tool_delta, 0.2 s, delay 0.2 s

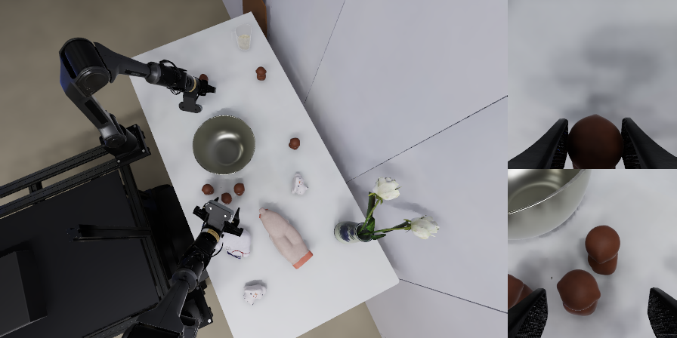R -87 864 82, 28 67 69, 90 7 -44, 70. L -200 900 529, 17 89 42, -97 6 25, 35. Camera 953, 0 97 23, 100 0 0

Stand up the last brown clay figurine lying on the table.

R506560456492493539530 L498486497520502465465
